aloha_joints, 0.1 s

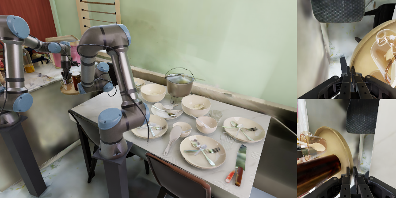R joints -39 -118 -122 8 110 68, 433 76 82, 12 66 -74, -14 -73 -67, 11. L joints -83 -109 -103 -77 88 25, 492 297 88, -30 -9 -95, -29 -94 17, 5. Camera -670 -816 769, 82 28 -50, 33 -94 0
[-1.454, -1.896, -1.803, -1.338, 1.544, 0.436, 0.06, -0.689, -2.054, -2.123, 0.139, 1.927, 1.191, 0.12]

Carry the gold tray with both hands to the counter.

[-1.428, -1.899, -1.796, -1.344, 1.553, 0.466, 0.00, -0.670, -2.069, -2.087, 0.125, 1.909, 1.215, 0.00]
